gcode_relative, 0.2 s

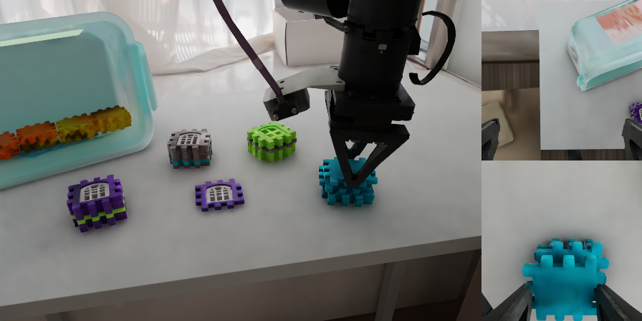R 229 -135 41, 1 7 -100, 97 -23 0, 44. L 272 363 313, 47 3 -88, 3 -100 -1, 90. Camera -101 6 251, 86 -6 -51, -9 -99 -4

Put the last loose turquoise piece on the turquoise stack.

T1 G91 G1 X0.0 Y0.0 Z0.0 A0.0 B0.0 C0.0 S34.1
